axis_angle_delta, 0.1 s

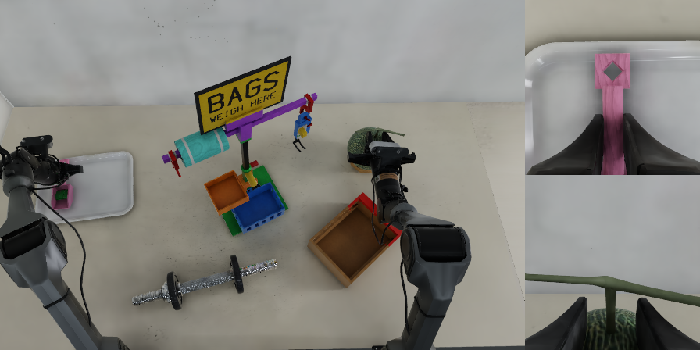R 534 -317 143, 99 -3 -17, -3 -100 -1, 34. L 491 538 33, 33 3 -94, 12 -99 1, 14. Camera -2 -7 1046, 43 -1 -90, -2 -100 0

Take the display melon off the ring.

right position: 0.0 0.0 0.0; gripper: 3.4
left position: -0.3 0.0 2.3; rotation: 0.32 -0.78 0.55 0.8; gripper: 0.0
